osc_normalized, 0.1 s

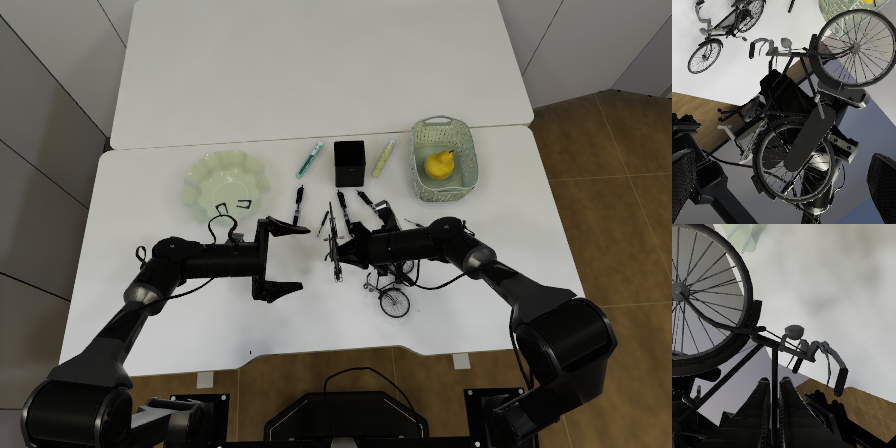R 295 14 180, 7 88 -47, -35 -42 -84, 3. L 265 86 239, 16 -91 -39, 77 -14 63, 100. Camera 3 14 960, 42 0 -91, -1 -100 -1

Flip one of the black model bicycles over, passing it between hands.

[-0.003, -0.010, 0.005, 0.021, 0.019, -0.021, 1.00, 0.011, -0.013, 0.002, -0.023, 0.017, -0.001, -1.00]
